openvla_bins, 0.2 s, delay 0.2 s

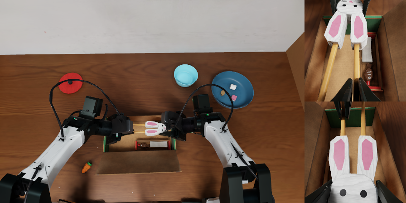R 41 108 794, -84 17 52, 7 -91 41, 43. L -83 119 780, 79 21 58, 4 92 -40, 7. Camera 896, 1 -41 -91

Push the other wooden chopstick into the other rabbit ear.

128 128 128 127 126 127 0 132 128 127 128 130 128 0
